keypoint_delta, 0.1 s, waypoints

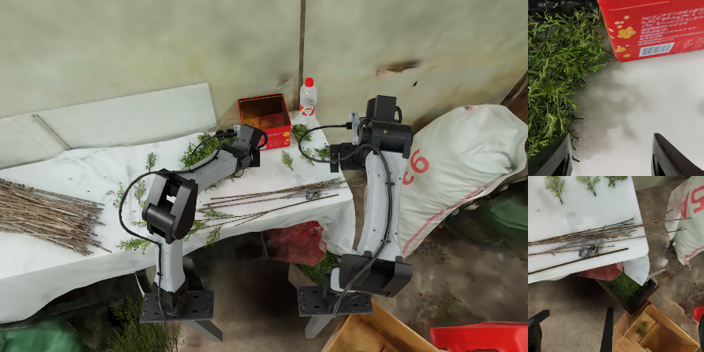R 214 629 472, -2 89 46, 100 1 2, 98. L -89 823 654, -3 75 66, 100 3 2, 53. Camera 938, -2 82 57, 100 3 0

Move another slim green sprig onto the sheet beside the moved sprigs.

R500500500 L546494498497493510488494503
